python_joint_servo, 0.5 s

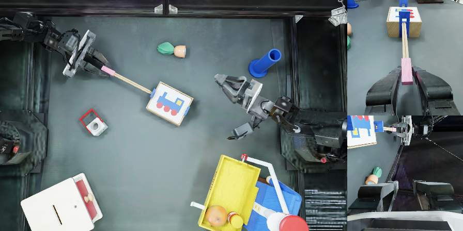R joints -17 -20 67 24 -35 -107, 159 -141 178, 50 83 -24, 12 21 97, 21. L joints 72 29 33 106 -81 -31, 221 178 44, -45 -85 -28, -89 46 6, 14. Camera -7 3 835, 11 -4 -99, -1 -100 4
right.servo_j([-0.305, -0.355, 1.164, 0.426, -0.608, -1.865])
right.gripper.move(0.021)
left.servo_j([1.260, 0.514, 0.568, 1.850, -1.410, -0.537])
left.gripper.move(0.014)

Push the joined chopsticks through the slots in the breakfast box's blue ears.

right.servo_j([-0.307, -0.353, 1.172, 0.422, -0.604, -1.862])
right.gripper.move(0.022)
left.servo_j([1.231, 0.497, 0.583, 1.817, -1.396, -0.546])
left.gripper.move(0.000)
